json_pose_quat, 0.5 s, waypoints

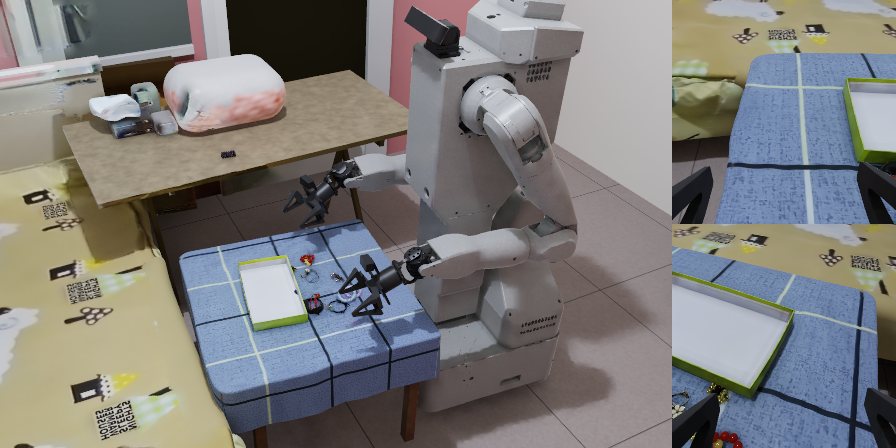R 462 -181 132, 87 26 -41, 32 -94 9, 89. L 440 253 135, 93 2 -38, 2 -100 0, 89. Camera 916 1507 1299, -27 -78 -56, -94 33 0
{"right": {"position": [0.462, -0.181, 0.132], "rotation": [0.051, -0.825, -0.160, -0.540], "gripper": 0.089}, "left": {"position": [0.440, 0.253, 0.135], "rotation": [0.004, -0.830, -0.009, -0.558], "gripper": 0.089}}

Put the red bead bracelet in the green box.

{"right": {"position": [0.461, -0.131, 0.095], "rotation": [0.097, -0.817, -0.375, -0.428]}, "left": {"position": [0.439, 0.254, 0.133]}}
